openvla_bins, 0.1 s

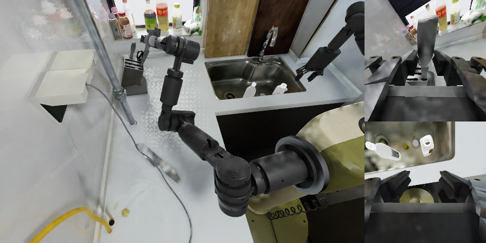R 688 -240 978, 1 46 89, 100 3 -2, 58. L -154 -386 830, -35 -42 84, 90 10 42, 30. Camera 1008, 0 -57 -82

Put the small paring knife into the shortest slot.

128 128 128 128 128 128 193 126 129 130 128 128 128 0
